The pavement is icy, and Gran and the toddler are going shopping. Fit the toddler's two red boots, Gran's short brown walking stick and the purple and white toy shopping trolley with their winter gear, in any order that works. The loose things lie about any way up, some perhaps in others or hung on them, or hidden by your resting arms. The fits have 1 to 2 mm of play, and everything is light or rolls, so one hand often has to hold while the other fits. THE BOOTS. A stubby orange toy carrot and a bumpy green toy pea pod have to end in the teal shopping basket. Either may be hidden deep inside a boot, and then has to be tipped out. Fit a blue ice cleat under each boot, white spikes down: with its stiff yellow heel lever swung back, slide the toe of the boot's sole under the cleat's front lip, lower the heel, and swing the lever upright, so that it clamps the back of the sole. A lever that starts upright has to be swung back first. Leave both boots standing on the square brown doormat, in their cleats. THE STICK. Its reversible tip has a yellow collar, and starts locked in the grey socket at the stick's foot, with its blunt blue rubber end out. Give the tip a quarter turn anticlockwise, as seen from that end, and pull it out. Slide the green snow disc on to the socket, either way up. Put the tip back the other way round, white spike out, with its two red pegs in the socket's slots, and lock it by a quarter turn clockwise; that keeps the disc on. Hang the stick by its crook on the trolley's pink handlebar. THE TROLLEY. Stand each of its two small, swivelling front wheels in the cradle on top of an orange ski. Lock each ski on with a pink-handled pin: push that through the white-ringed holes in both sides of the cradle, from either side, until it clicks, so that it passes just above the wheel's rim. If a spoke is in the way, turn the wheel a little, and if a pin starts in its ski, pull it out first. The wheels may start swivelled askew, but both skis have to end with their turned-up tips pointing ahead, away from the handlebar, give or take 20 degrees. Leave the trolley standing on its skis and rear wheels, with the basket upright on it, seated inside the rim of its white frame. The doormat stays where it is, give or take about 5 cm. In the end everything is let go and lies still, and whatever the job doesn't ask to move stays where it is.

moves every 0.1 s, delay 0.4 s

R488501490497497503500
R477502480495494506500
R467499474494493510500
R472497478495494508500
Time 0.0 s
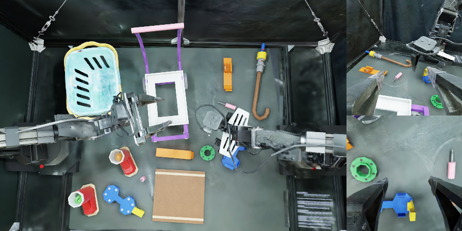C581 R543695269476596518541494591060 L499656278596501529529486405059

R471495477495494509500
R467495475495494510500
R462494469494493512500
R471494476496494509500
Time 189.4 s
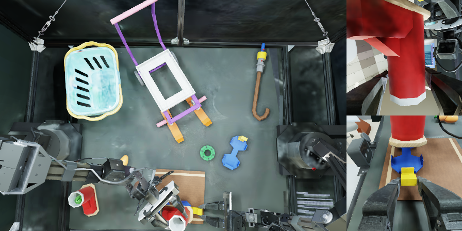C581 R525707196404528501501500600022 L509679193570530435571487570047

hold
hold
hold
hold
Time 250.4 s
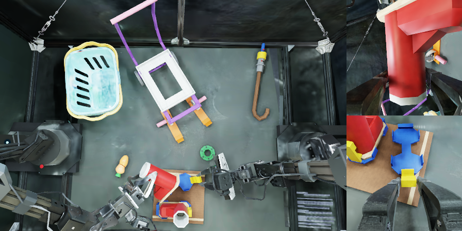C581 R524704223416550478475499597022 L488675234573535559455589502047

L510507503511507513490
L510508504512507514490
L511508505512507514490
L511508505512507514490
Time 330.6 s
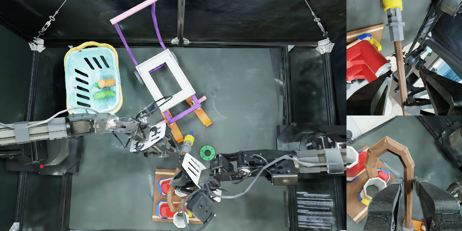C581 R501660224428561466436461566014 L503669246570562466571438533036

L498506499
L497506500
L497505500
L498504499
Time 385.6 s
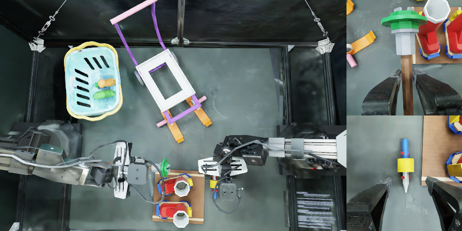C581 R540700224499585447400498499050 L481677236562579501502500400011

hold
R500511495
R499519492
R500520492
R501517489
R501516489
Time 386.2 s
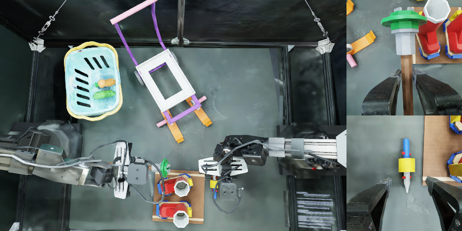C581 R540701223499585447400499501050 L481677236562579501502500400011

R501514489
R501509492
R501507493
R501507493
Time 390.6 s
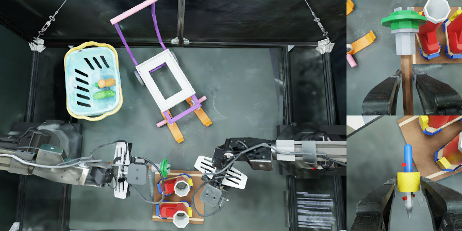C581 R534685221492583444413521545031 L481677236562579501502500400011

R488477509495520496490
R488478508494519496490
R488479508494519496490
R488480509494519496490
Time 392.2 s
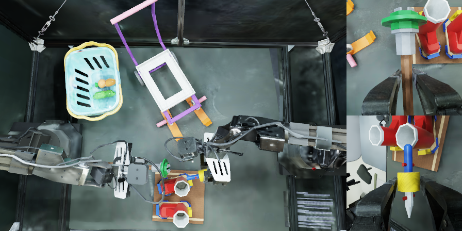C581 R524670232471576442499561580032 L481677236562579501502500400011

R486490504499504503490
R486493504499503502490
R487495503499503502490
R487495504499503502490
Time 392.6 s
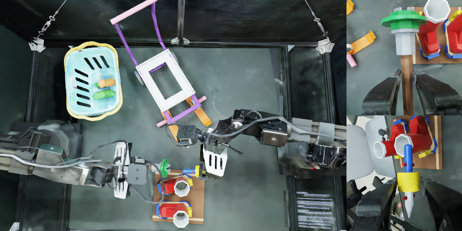C581 R521666234466574442516565574032 L481677236562579501502500400011

R487495503499503502490
R489495503
R492495503
R494495502
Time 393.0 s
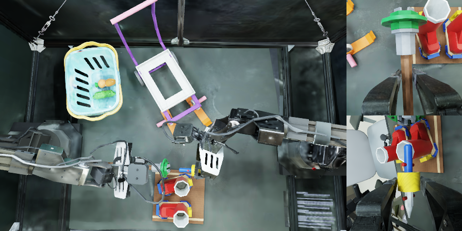C581 R518666235465574442518566573032 L481677236562579501502500400011

R494494502
R495494502
R495495502
R496496502
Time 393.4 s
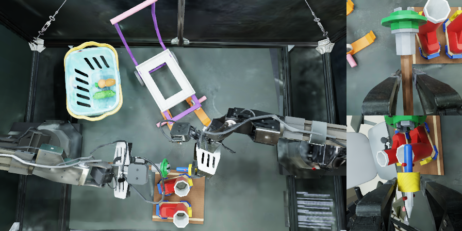C581 R517666235465574442519566572032 L481677236562579501502500400011

R497497501
R499497501
hold
hold
hold
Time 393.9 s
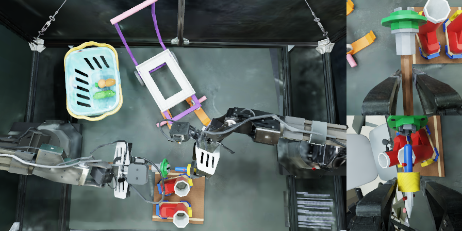C581 R516665235463573442519567572032 L481677236562579501502500400011

R497500501
R495501501
R495503500
R494504500500499500490
R494504501
R494503501
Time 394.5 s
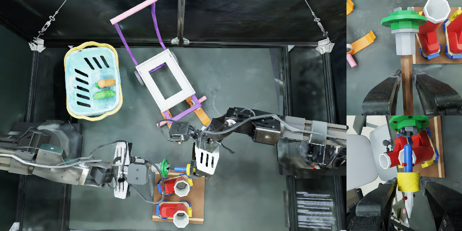C581 R515665235463573442518567572032 L481677236562579501502500400011

R497503500
R499502499
R500502500
R500502500
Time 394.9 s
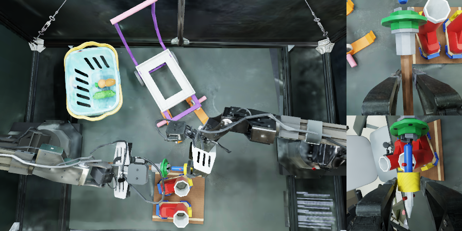C581 R513666236462573442517567572032 L481677236562579501502500400011

R500502500
R500503500
hold
hold
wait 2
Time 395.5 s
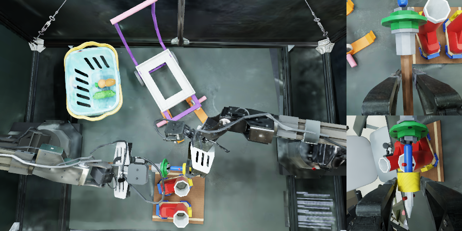C581 R512666236463573442517567572032 L481677236562579501502500400011

R498501499
R495502500
R493501500
R495500499
R495501499
R494501499
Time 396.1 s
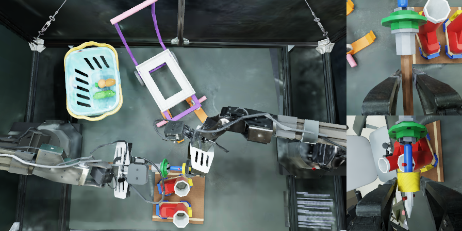C581 R512666236463573442518567572032 L481677236562579501502500400011

R493501500
R493502500501500500490
R492502500
R492502500
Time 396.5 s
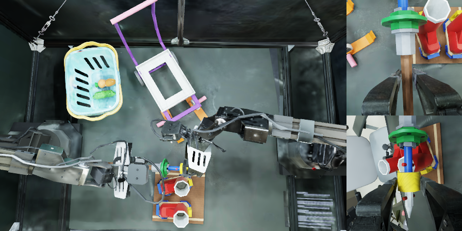C581 R510667236463573442517567572032 L481677236561579501502500400011

R495501499
R495500499
R494501500
R493501499
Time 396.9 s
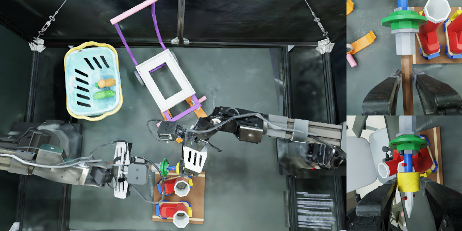C581 R507668236463573442517566573032 L481677236561579502502500400011

R492501500
R492502499
R492501499
R495501499
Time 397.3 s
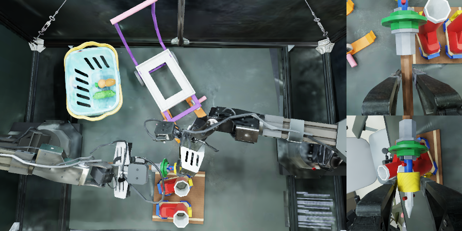C581 R506668236463573442517566573032 L481677236561579501502500400011

R495500499
R494501499
R492501499
R495501499
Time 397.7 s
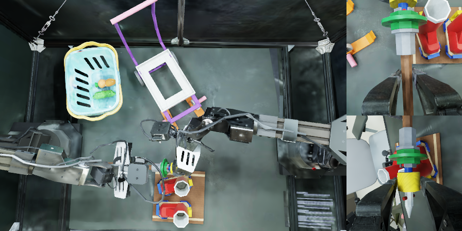C581 R503669236463573442517566573032 L481677236561579502502500400011

R497499499
R498499500
R498499500
R497499500
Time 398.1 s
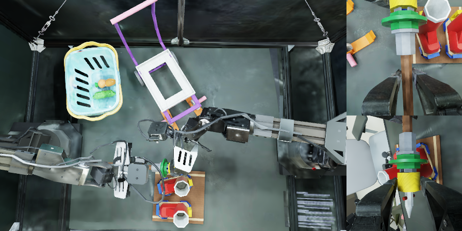C581 R502669236464573442517566573032 L481677236561579501502500400011

R497499500
R498499500
R498499500
R498498500
R498499500 L501498500
R498499500 L501498500
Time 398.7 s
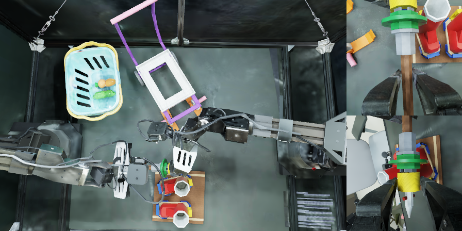C581 R502670236464573442517566573032 L481677236561579501502500400011

R498499500
R497499500493503500490
R497499499485505500490
R497499500480506500490 L502499502
R498499502478507500490 L502498503
R498499502478507500490 L503497503
R498499502478508500490 L503497503
R498498502478507500490 L503498503
R498498502477507500490 L503498503
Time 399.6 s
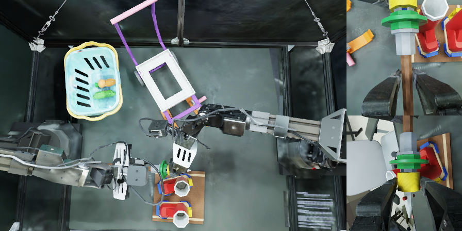C581 R501669234462561431520579558032 L480677235561579501502500400011

R499498501477508500490 L503498503
R498498502477508500490 L503497503
R498497502477508500490 L503498503
R498498502476508500490 L503497503
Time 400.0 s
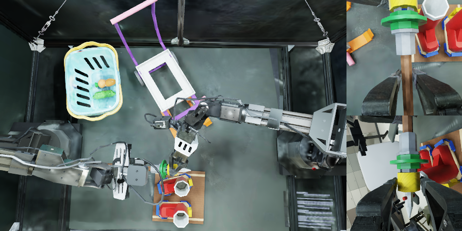C581 R501669234457542420524591535032 L480677235560580501502500400011

R499497503477508500490 L503498503
R499498503477507499490 L503497503
R499497503477507499490 L503496503
R499498503476508499490 L503497503
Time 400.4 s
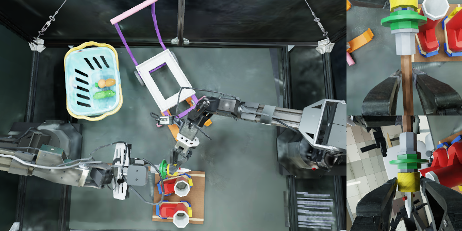C581 R501669234451521415525596509032 L480677235560580501502500400011

R499498503476508499490 L503497503
R499497503477508500490 L503497504
R499498503477507500490 L503497503
R499498503477507500490 L503497503
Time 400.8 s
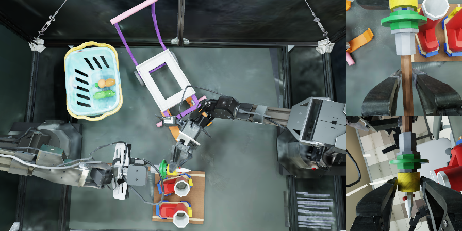C581 R501669234445499416525595482032 L480677235560580501502500400011

R499498504477508499490 L504496503
R499498503477508499490 L504496503
R499498503477508499490 L504496503
R499499504477508499490 L503497503
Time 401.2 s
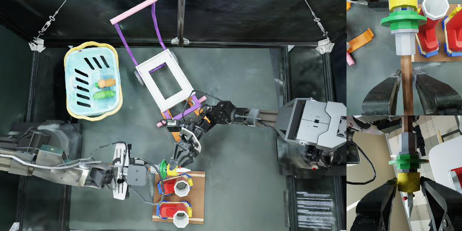C581 R501668234440477423523587456032 L480677235560580501502500400011

R499499504484506499490 L504496503
R500499504492504499490 L504496504
R500499504497502499490 L504496504
R500500503 L504496504
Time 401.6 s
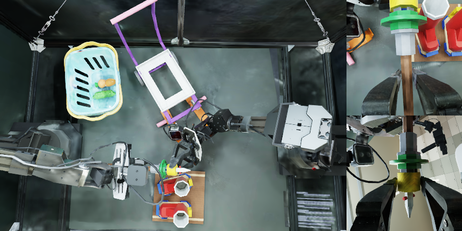C581 R500668234435459436519572434032 L480677235560580501502500400011

R500500504 L504496504
R500500504 L504496504
R500500504 L504496504
R500500503 L504496504
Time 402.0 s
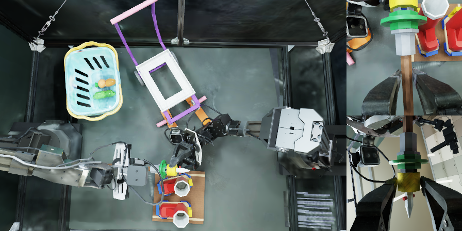C581 R500668234433456440518568430032 L480678235560580501502500400011

R500500503 L503497504
R500499504 L504496504
R503499504 L504496504
R505499504 L504496504
R505499503 L504496504
R500500500500500500490 L504496503
R500500500 L504496503
R501499500 L504496503
R502500501 L503497503
R503499502 L504496503
R504499501 L503497503
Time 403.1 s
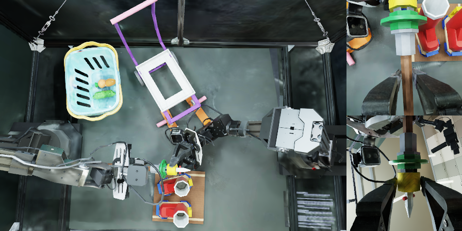C581 R500668234433456440518568429032 L480678235560580501501500400011

R505498500 L503497503
R506499500 L503497503
R507499500 L504496503
R506498501 L504496503
R506498501 L503497503
R506498499 L502497502
R505498499 L502498502
R505498499 L502498501
R505498499 L502497501
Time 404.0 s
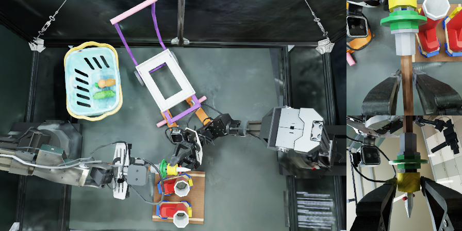C581 R501668234433456440518568429032 L480677236560580501502500400011

R505498499500500500519 L502497501
R505498499500500500519 L502497500
R505498500500500500515 L502497501
R505496499 L497502498
R504496500 L497502498
R503495499 L497502498
R502495500 L497503498
